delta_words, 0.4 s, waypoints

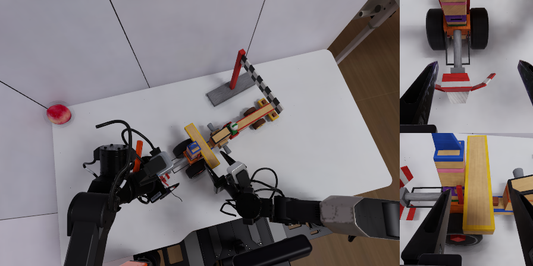R 41 651 106, -57 26 78, 82 15 55, 56. L -88 609 64, 52 80 31, 54 -2 -84, 79. Camera 823, 0 96 28, 100 0 0

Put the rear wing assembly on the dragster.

R left 14 down 24 away 9 ccw 1 close 1 L up 1 away 1 tipaway 0 open 1
